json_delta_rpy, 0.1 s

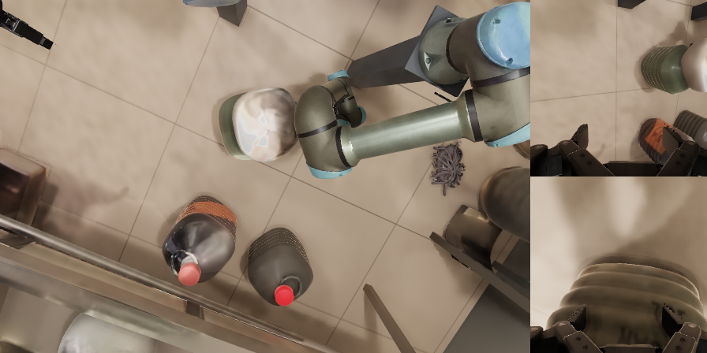R -313 -82 124, -16 56 -82, -81 -54 -21, 87. L -402 621 637, -18 -41 -89, 1 -91 42, 87. Camera -314 85 1531, -18 -14 -97, 43 -90 5

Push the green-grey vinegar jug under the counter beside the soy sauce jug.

{"right": {"position": {"x": -0.7, "y": 0.9, "z": 0.3}, "rotation": {"roll": 0.0, "pitch": 0.3, "yaw": 0.0}}}
